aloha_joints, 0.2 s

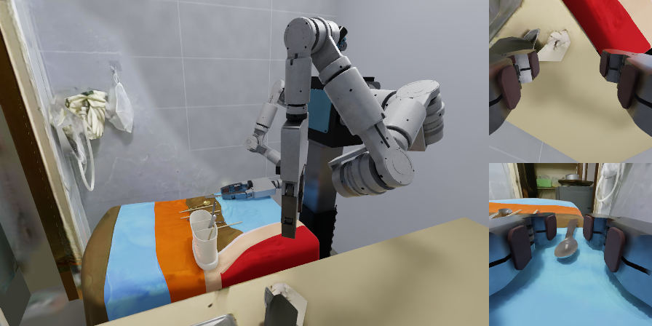R joints -64 97 -35 -79 -44 123 117, 461 -229 19, 98 -15 -8, -15 -99 -3, 51. L joints -151 -66 117 -106 -76 142 -23, 441 441 259, -7 -4 -100, -66 -75 7, 102. Camera 759 927 631, -32 -88 -34, -94 34 0
[-2.636, -1.156, 2.050, -1.857, -1.322, 2.471, -0.396, 1.00, -1.110, 1.687, -0.605, -1.378, -0.761, 2.145, 2.034, 0.50]

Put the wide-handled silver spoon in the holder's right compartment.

[-2.634, -1.152, 2.048, -1.858, -1.321, 2.471, -0.396, 0.99, -1.112, 1.684, -0.606, -1.378, -0.762, 2.143, 2.038, 0.50]
